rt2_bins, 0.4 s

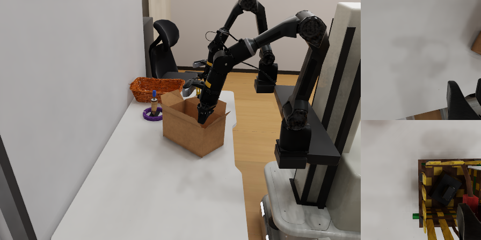R 287 -320 127, 13 -13 -98, -69 -72 0, 9. L 297 282 256, 25 -6 -97, -22 -98 0, 23. Camera 276 1183 758, 9 -87 -49, -99 -11 0

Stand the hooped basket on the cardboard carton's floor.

0 128 128 146 128 128 128 255 128 128 128 128 128 128 195
